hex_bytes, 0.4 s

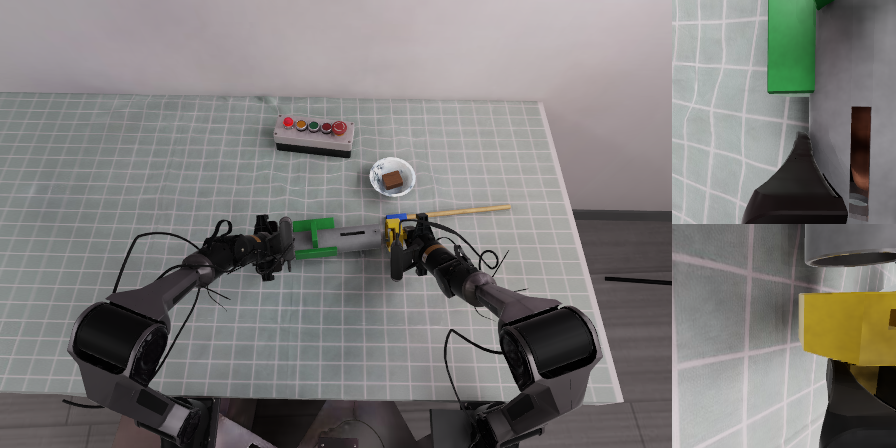R 171 866 380, -22 69 70, -7 -72 69, 18. L -128 875 353, 30 87 39, 11 38 -92, 58. Camera 917, 0 91 42, 100 0 0

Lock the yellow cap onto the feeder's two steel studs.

852826847800800800FFE800800800800800800905
